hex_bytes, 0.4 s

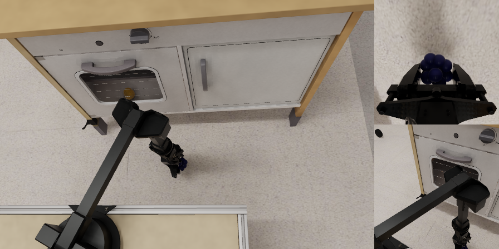R -123 951 267, 4 100 9, -11 9 -99, 47. Camera 1020, -9 92 39, 100 10 0

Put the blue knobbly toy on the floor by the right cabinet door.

CEA6D08DD7F1845B00479
